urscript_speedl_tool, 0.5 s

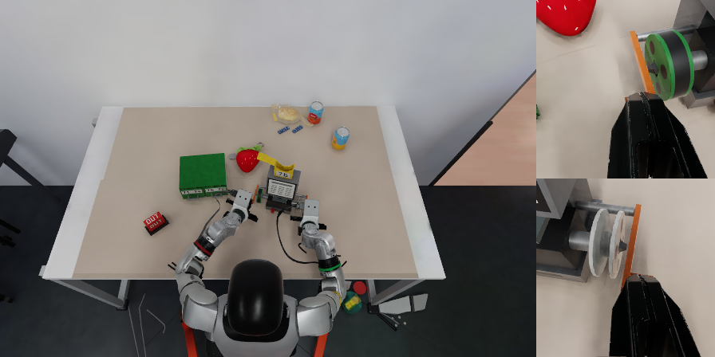R 159 1043 472, 4 63 77, 100 1 -7, 0. L -44 1044 522, 34 51 79, 91 1 -40, 0. Camera 1107, 2 86 51, 100 -2 0

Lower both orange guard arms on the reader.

speedl(in_tool([-0.002, 0.002, -0.031, 0.00, -0.02, -0.01]), a=5) # right
rq_move(255) # right
speedl(in_tool([-0.002, 0.003, -0.038, -0.02, 0.00, 0.01]), a=5) # left
rq_move(254) # left
